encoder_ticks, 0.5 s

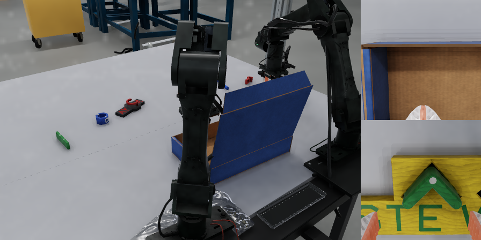R joints -11 120 90 -59 3 88, 387 -383 56, -1 -6 -100, -98 18 0, 68. L joints -38 93 62 -46 -8 -38, 261 91 91, 25 -1 -97, -5 -100 0, 0. Camera -404 589 625, 71 -48 -51, -56 -83 0
1919,3419,3070,1380,2081,3052,68,1614,3111,2751,1523,1954,1618,0

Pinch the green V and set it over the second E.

1895,3391,3074,1356,2053,3027,37,1614,3111,2751,1523,1954,1618,0
